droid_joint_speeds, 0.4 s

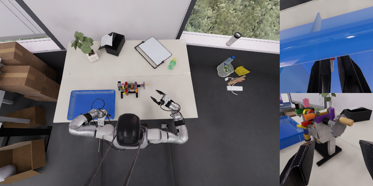R joints 5 -73 -4 -15 70 -4 42, 283 -154 195, 60 80 -7, 80 -60 0, 59. L joints -71 104 -96 -38 63 -36 -32, 155 224 20, 19 -3 -98, 18 98 1, 10. Camera 19 -43 1053, 30 0 -95, 3 -100 1

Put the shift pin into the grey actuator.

[0.00, 0.00, 0.00, 0.00, 0.00, 0.00, 0.00, 0.28, -0.24, 0.21, 0.16, -0.07, -0.27, -0.35, -0.06, 1.00]
